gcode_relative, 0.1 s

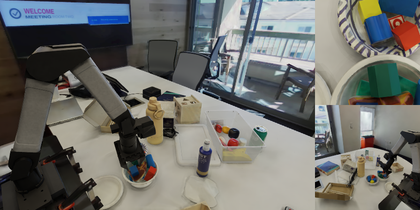R 309 -72 96, 19 33 -93, 95 -31 8, 45. Camera 55 -509 633, 58 67 -46, 75 -66 -1

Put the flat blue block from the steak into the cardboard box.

G91 G1 X-0.7 Y0.2 Z-1.8 A0.0 B0.2 C0.0 S45.6
